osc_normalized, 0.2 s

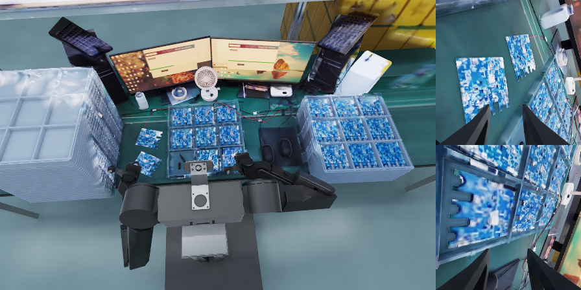R 302 -178 112, 69 21 -69, 66 21 72, 40. L 292 344 122, 79 2 -61, 55 -44 71, 35. Camera -198 -47 1250, 46 -2 -89, -7 -100 -1

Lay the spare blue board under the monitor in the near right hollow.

[0.003, 0.002, 0.006, 0.000, 0.000, 0.000, 0.20, 0.000, 0.000, 0.000, 0.000, 0.000, 0.000, 0.31]
